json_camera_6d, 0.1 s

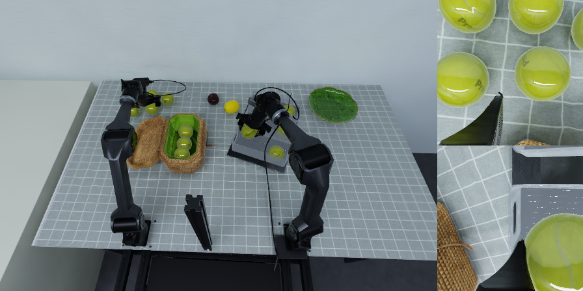R 129 -63 967, -15 40 90, 91 41 -3, 62. L -341 -197 1108, -2 14 99, 100 -5 2, 91. Camera 934, -1 -52 -86
{"right": {"position": [0.129, -0.063, 0.967], "rotation": [0.379, -0.821, 0.426, 0.913, 0.407, -0.027], "gripper": 0.062}, "left": {"position": [-0.341, -0.197, 1.108], "rotation": [-0.056, -0.989, 0.139, 0.998, -0.053, 0.024], "gripper": 0.091}}

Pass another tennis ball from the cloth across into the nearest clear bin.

{"right": {"position": [0.129, -0.062, 0.967], "rotation": [0.379, -0.822, 0.426, 0.913, 0.408, -0.026], "gripper": 0.031}, "left": {"position": [-0.341, -0.197, 1.110], "rotation": [-0.053, -0.989, 0.140, 0.998, -0.050, 0.026], "gripper": 0.091}}
